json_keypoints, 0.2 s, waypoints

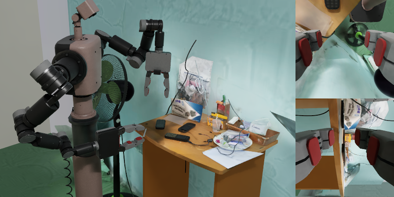R 316 -5 14, 78 63 0, 3 -3 100, 55. L 370 280 136, -4 1 -100, -100 4 4, 106. Camera 530 -1713 842, -10 93 -34, 99 11 0
{"right": {"points": [222.8, -79.8, 14.7, 315.5, -3.7, -23.2, 317.4, -5.8, 52.1]}, "left": {"points": [375.1, 278.7, 256.2, 307.4, 282.7, 138.9, 433.0, 278.2, 133.7]}}

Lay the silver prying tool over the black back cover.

{"right": {"points": [229.5, -75.0, 5.5, 322.3, 0.6, -28.2, 323.9, -0.7, 37.7]}, "left": {"points": [375.2, 278.7, 256.1, 307.4, 282.7, 138.9, 432.9, 278.1, 133.6]}}
